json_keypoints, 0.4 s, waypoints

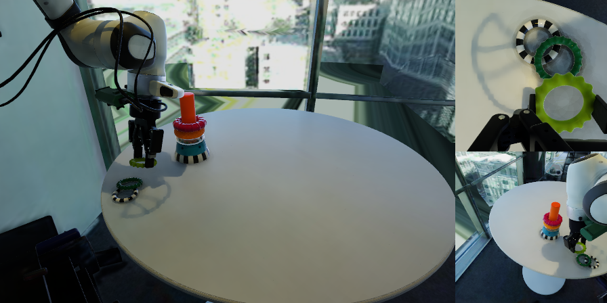R 417 191 54, -26 -11 -96, -5 99 -10, 62. Camera 203 -435 410, 54 70 -47, 78 -62 -2
{"arm": {"points": [447.5, 203.7, 169.4, 419.1, 150.2, 58.0, 414.6, 231.9, 50.1]}}

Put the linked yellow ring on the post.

{"arm": {"points": [482.7, 208.6, 330.3, 480.3, 182.1, 211.4, 467.5, 222.2, 210.2]}}
